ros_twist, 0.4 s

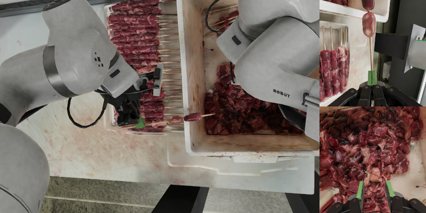R 519 -30 106, -31 2 -95, 13 99 -2, 42. L 373 254 212, -70 -13 -70, -69 -12 71, 3. Camera 462 9 859, -7 28 -96, -3 -96 -28

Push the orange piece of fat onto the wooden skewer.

right_twist: {linear: {x: -0.001, y: 0.001, z: 0.001}, angular: {x: 0.00, y: 0.00, z: 0.01}}
right_gripper: {position: 0.042}
left_twist: {linear: {x: 0.001, y: 0.000, z: 0.000}, angular: {x: 0.00, y: 0.00, z: 0.00}}
left_gripper: {position: 0.000}
